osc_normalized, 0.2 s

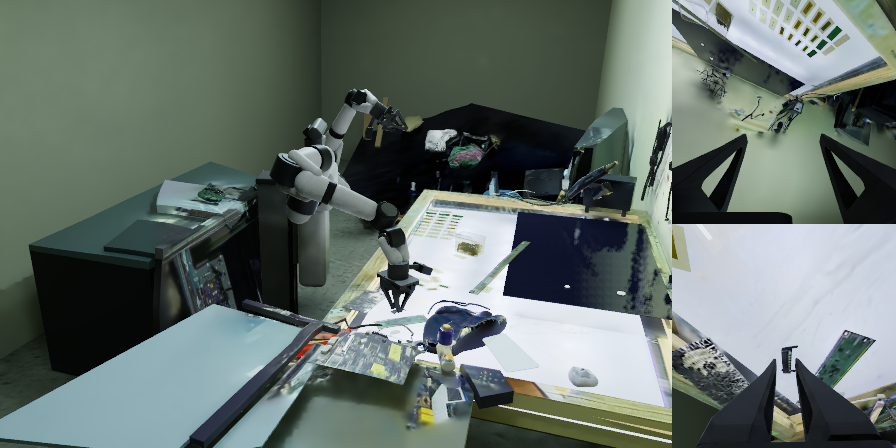R 310 -476 14, 0 -1 -100, 65 -76 0, 23. L 324 268 350, 81 -5 -58, -17 94 -31, 89. Base. Camera 272 -1937 781, -8 94 -34, 100 9 0

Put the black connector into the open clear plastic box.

[0.005, 0.004, -0.015, 0.002, -0.002, 0.007, 0.49, 0.000, 0.000, 0.000, 0.000, 0.000, 0.000, -0.97, 0.000, 0.000, 0.000]
